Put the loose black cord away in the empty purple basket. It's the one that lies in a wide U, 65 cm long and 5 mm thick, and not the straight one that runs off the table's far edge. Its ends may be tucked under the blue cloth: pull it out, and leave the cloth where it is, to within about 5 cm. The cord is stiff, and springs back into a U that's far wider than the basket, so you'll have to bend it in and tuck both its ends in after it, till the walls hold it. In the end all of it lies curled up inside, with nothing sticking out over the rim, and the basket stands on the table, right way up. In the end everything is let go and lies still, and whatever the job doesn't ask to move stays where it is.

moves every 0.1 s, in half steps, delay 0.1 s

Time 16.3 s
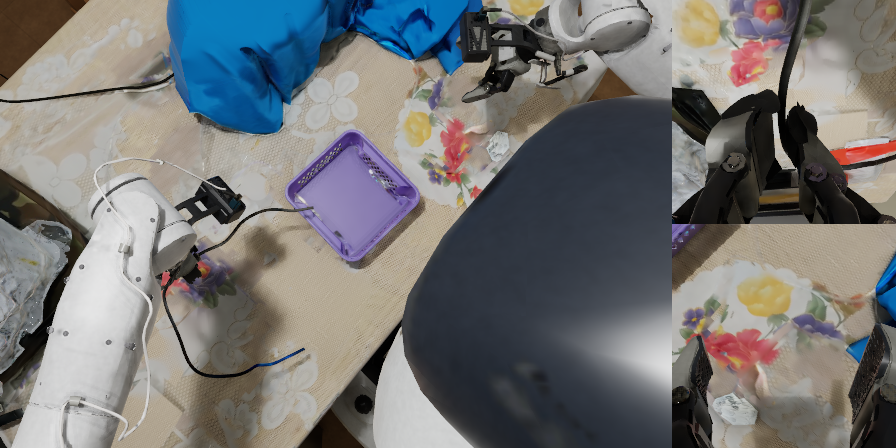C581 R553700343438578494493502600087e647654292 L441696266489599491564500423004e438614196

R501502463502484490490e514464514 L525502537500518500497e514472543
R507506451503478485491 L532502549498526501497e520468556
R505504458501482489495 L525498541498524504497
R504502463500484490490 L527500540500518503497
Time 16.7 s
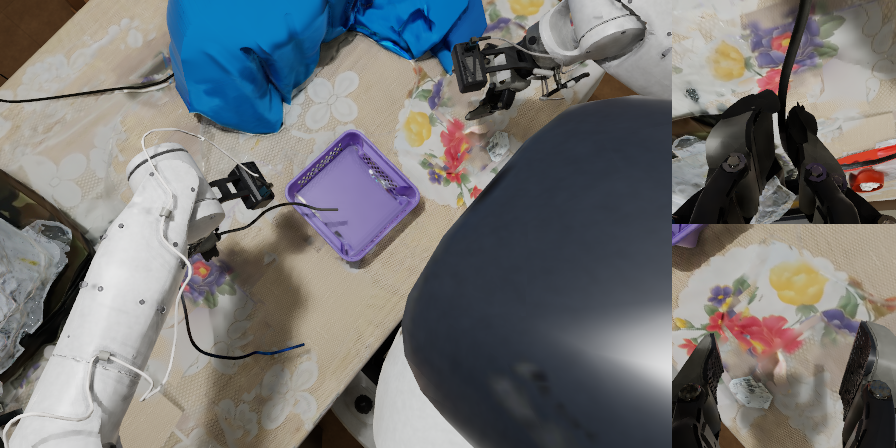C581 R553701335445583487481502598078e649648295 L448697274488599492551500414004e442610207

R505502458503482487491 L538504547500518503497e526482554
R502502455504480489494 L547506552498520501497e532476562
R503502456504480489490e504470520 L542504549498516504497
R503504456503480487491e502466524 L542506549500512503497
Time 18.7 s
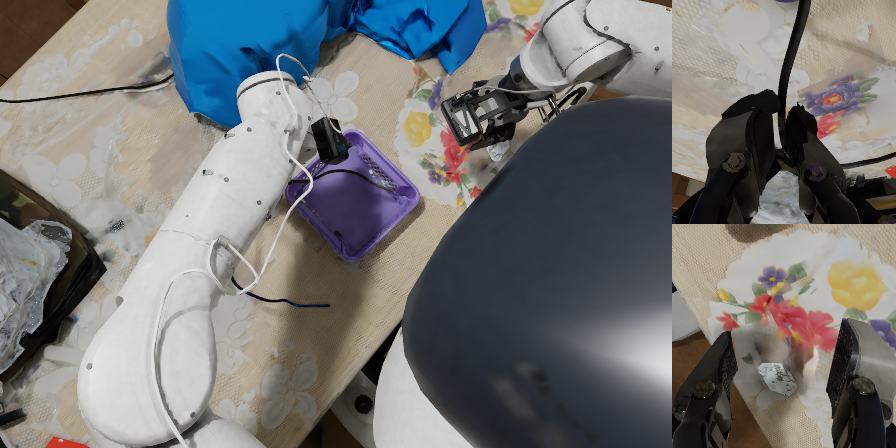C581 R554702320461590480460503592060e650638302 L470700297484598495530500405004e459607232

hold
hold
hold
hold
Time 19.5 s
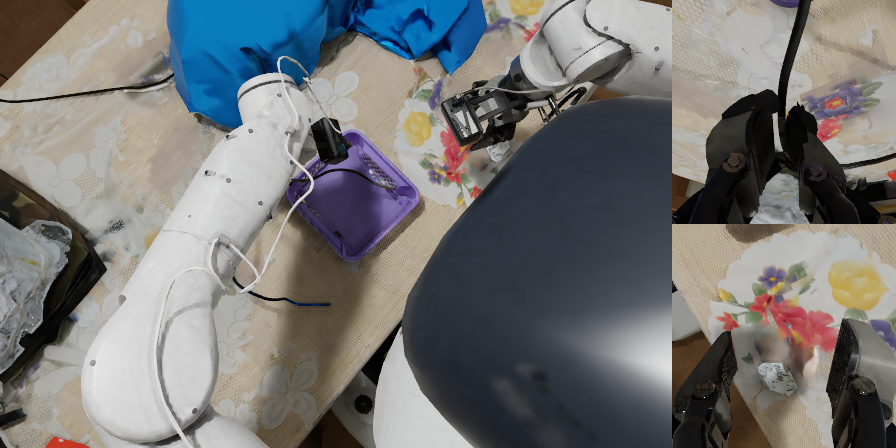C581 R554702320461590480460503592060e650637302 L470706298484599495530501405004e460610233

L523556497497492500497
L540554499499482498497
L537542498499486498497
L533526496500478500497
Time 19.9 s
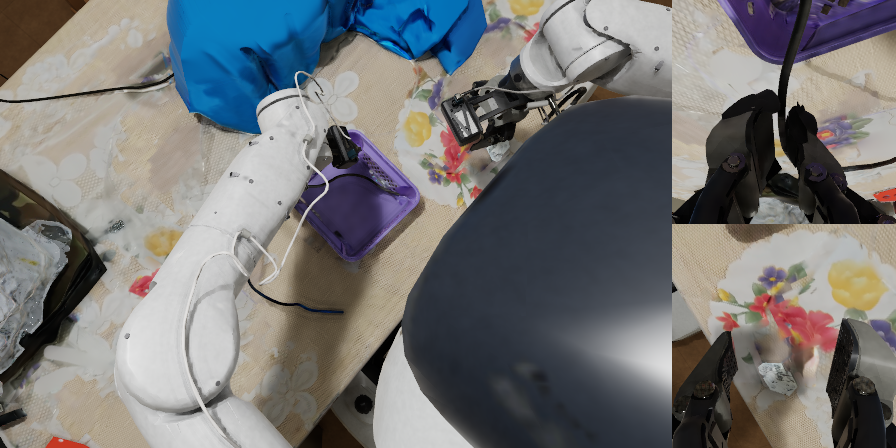C581 R554702320461590480460503592060e650637302 L477716297486599493538499408004e463617236

Re501486504 L538518500500466500497
Re501484507 L534514498499464498497
L521510501502462499497
L513506500502462499497
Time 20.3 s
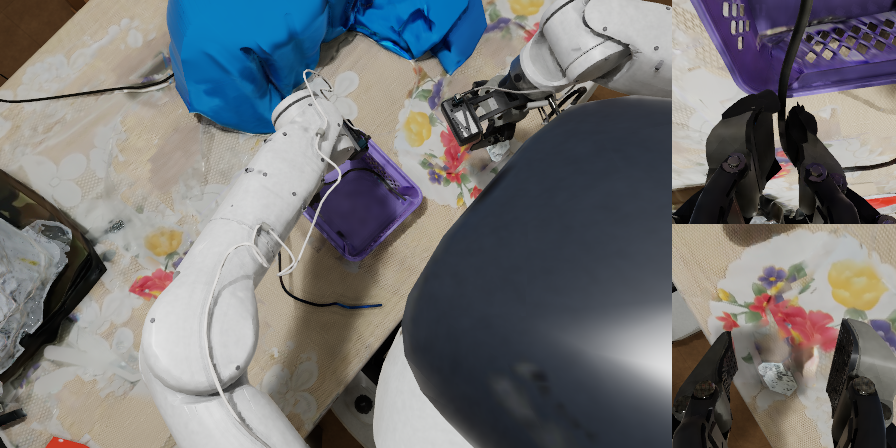C581 R554702320461590480460503592060e650636303 L483719297488599490562500421004e466621238

L514506499500464497497
R490510478500496497500 L513506500503462497497
R480522457499490496500 L513506500503462497497
R477526439495484494493 L510504497502462499497
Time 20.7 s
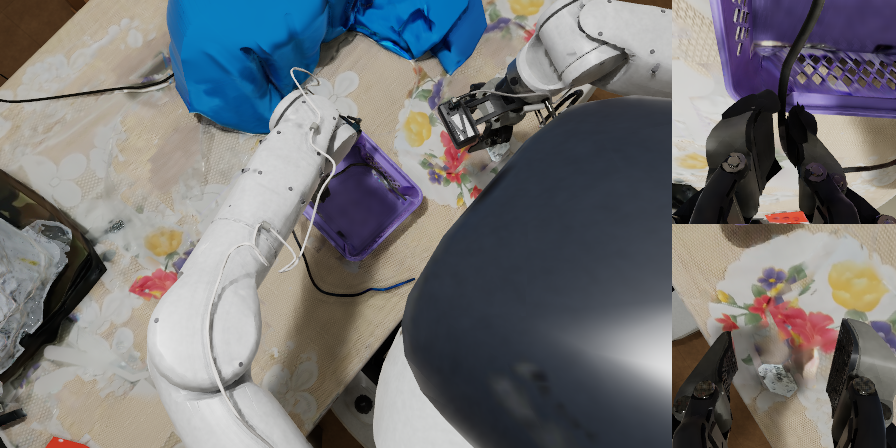C581 R552704317463590479458503591060e649635306 L486720297493599489581499442004e467623238

R478526441497486493493 L510506497502462499497
R478526444498486494492 L509506498502462499497
R476526442498484494495 L509506498502462499498
R478526444498484494493 L510508500503462497498
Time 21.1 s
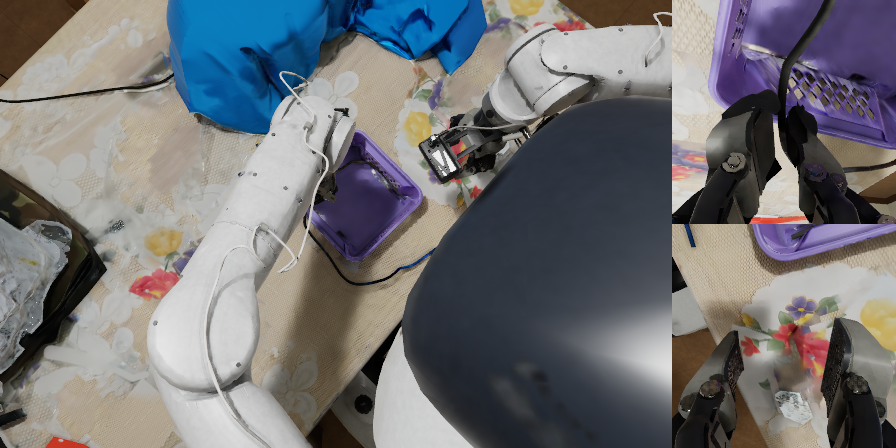C581 R547709306469592475450507587050e641631317 L489721297497599489594500467004e466626237

R479526442498484494495 L512512498504462499498
R480526444499484493494 L509534498509468498498
R483526447499486493500 L506550498513476497498
R491518461498490494500 L502540493509484498498
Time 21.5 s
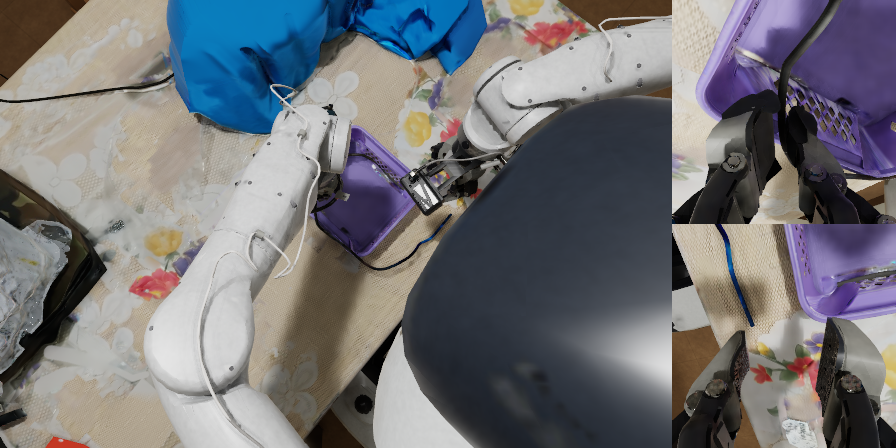C581 R542714296475593472443509582043e629625330 L491727298500600496600500491005e465629236

R496514470496492495495 L502536493507492499497
R493514475497494497495 L499538493507494499497
R493514475499494496500 L497540487504494499497
R495510478500494497500 L497532490503494500497
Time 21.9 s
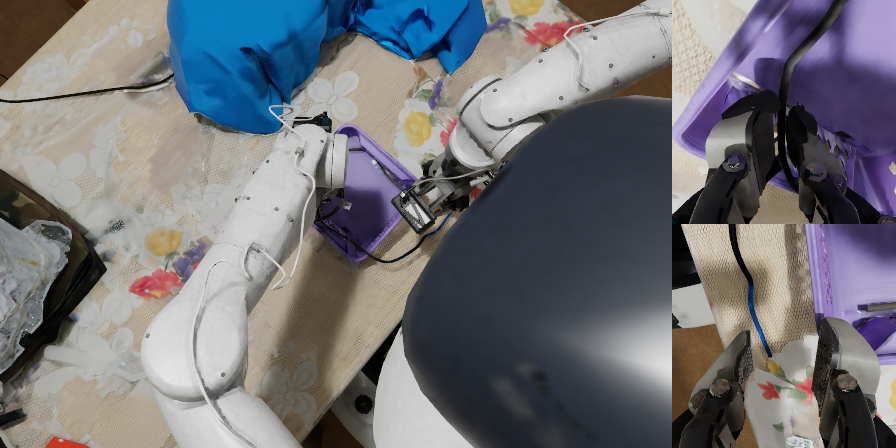C581 R541717290479593470440512579038e619622337 L491733298501600502600499496004e463634233

R495508484499494498500 L498522494503494500497
R494506487 L498518494503496500497
R497504493 L495514494
R498502494e484488505 L495512494
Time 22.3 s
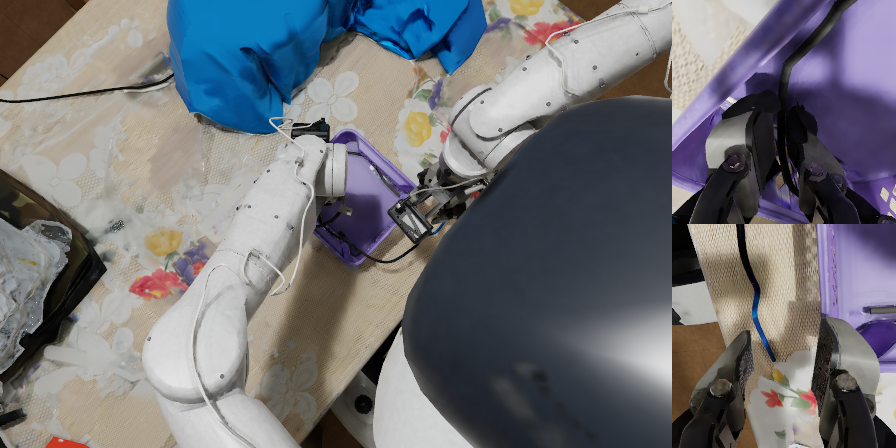C581 R541718288481593469438513577038e613621339 L491737298501600504600499499004e463636232

R497500497e487488506 L496512495
L496514498
L499514498
L499510498
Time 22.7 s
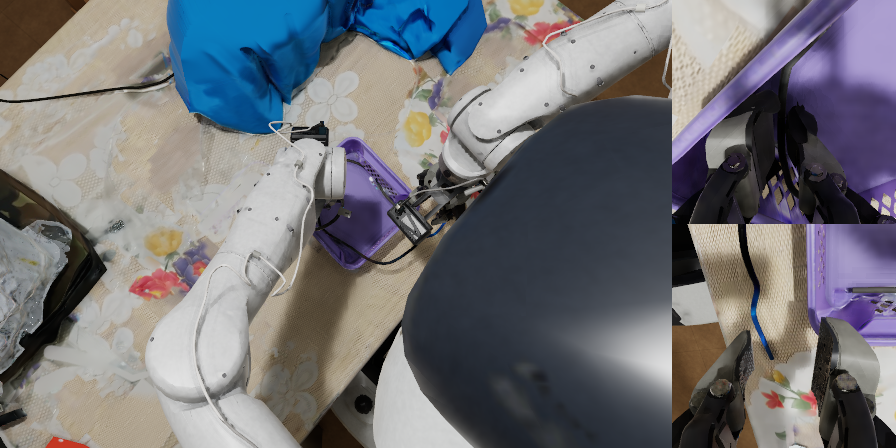C581 R540718288481593469438513577038e612619340 L491739297501600504600499499004e463637232

L499504498
L497502497
L497502497
L499502498
L499502498
L497502497
L497502497
L499502498
R499516480504490502494 L499502498
R500528462507482505494 L497502497
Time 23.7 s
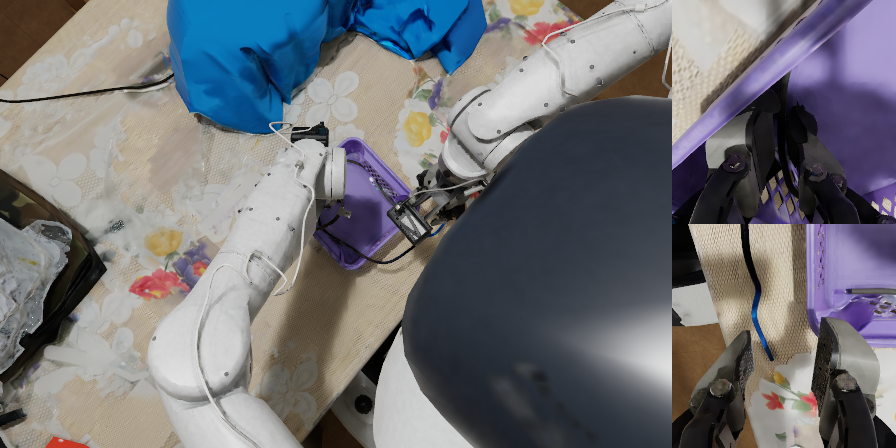C581 R539719287480593470436511576036e610620340 L491739297501600504600499499004e463638232

R505522465503486503500 L497502497
R506520469501490502500 L499502498
R503522475505490503500e440492512 L499502498
R503522475504488502500e435490512 L497502497
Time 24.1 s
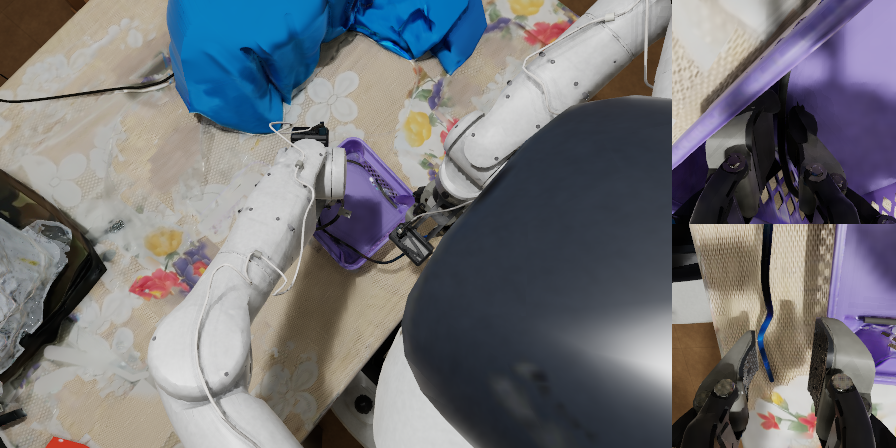C581 R539724281480594472430506571033e600620343 L491739297501600504600499499004e463638232

R505514483503490500500 L497502497
R500514490503496503500 L499502498
R499516493503498503500 L499502498
R502516493503498503500e458490503 L497502497
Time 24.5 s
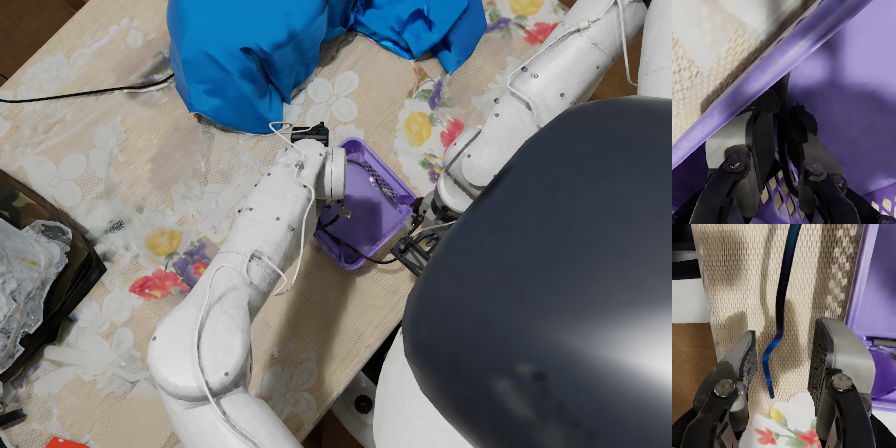C581 R539727279479594473427503568033e592619344 L491739297501600504600499499004e463638232

R501514494e454486501 L497502497
R502512499504498502500 L499502498
R499512498 L499502498
R501512494501498502500 L497502497
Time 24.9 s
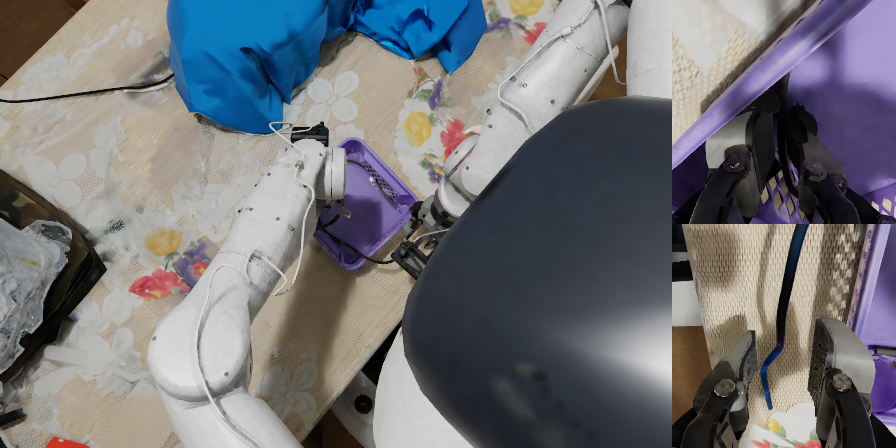C581 R539730278477594474427501568033e586618344 L491739297501600504600499499004e463638232

R500508497501498502467e473494499 L497502497
R500502497500500500467e478490498 L499502498
R501500502502500499481 L499502498
L497504497
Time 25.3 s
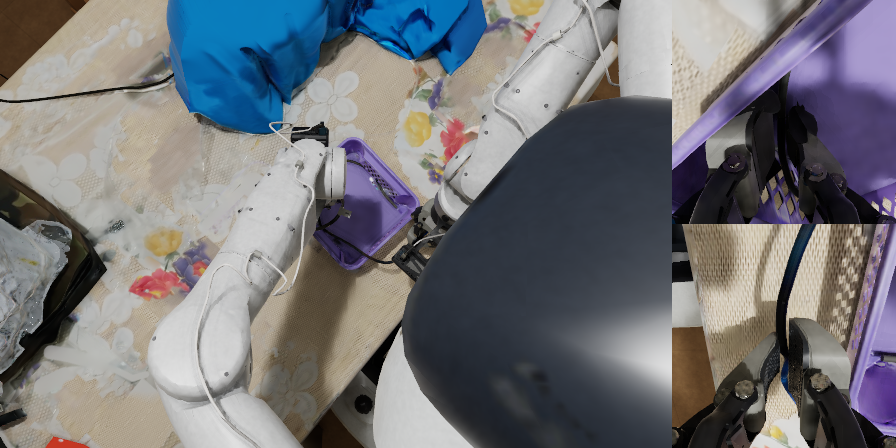C581 R539731277477594475426500568005e583618344 L491739297501600504600499499004e463638232

L497502497
hold
L499502498
L499502498
L497502497
L497504497
L499504498
hold
L497502497
L497502497
R502480509505484496496 L497502497
R504462517508470494496 L497502497
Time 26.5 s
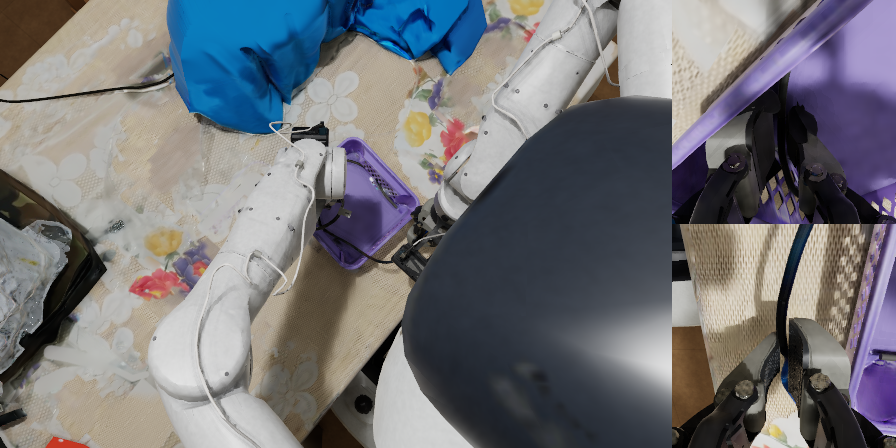C581 R540729278480595475423501564005e582616344 L491739298501600504600499499004e463638232

R497464528512466496496 L497502497
R496474534513466494496 L497502497
R496482537515466493496 L497502497
R493486539516468495496 L497502497
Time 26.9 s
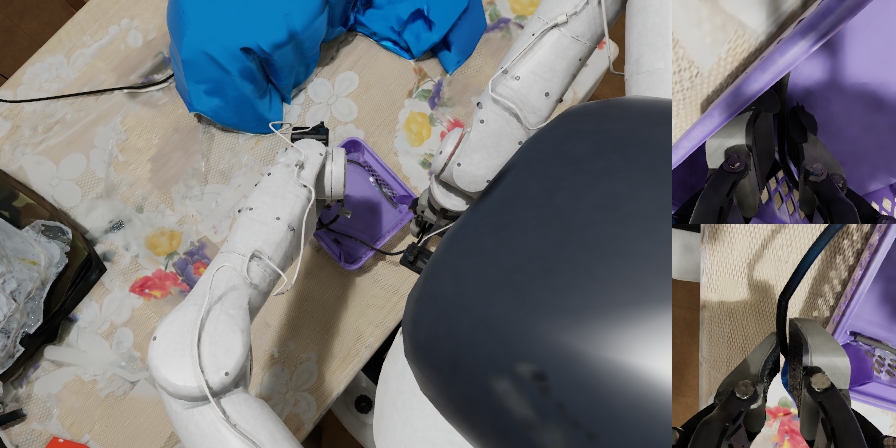C581 R540723284491597479410501543005e578607342 L491739298501600504600499499004e463638232

R489488537515466496496 L497502497
R489488534513466497496 L497502497
R485492533513466500496 L497502497
R483494529512466498496 L497502497
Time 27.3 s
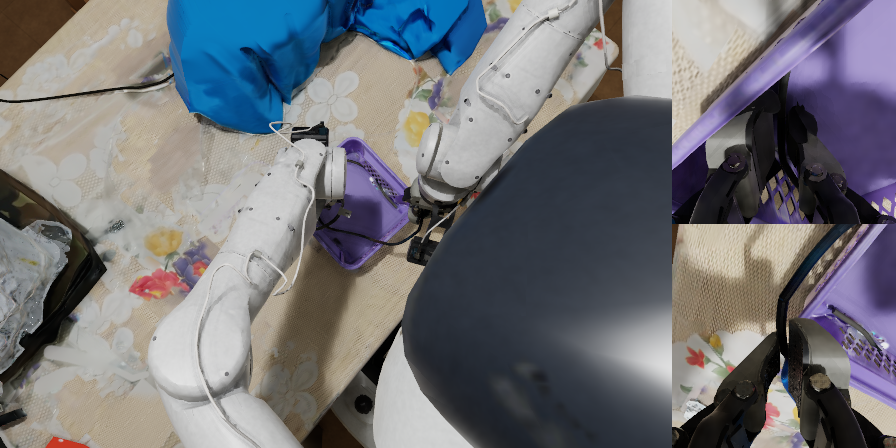C581 R539721291497599488402500519005e573600340 L491739298501600504600499499004e463638232

R479496528510464500496 L497502497
R473496527508464501496 L497502497
R474498526507464499496 L497502497
R472500525507464502496e486500496 L497502497
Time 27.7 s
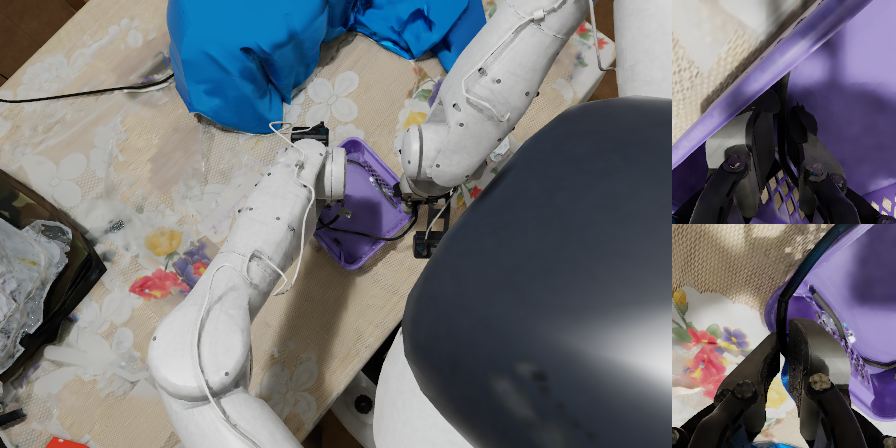C581 R534721296501600493400500492005e568597338 L491739298501600504600499499004e463638232

R470502524507466502496e489504499 L497502497
R472502520506466501496 L497502497
R474502521506464501496 L497502497
R473502524507464502496 L497502497
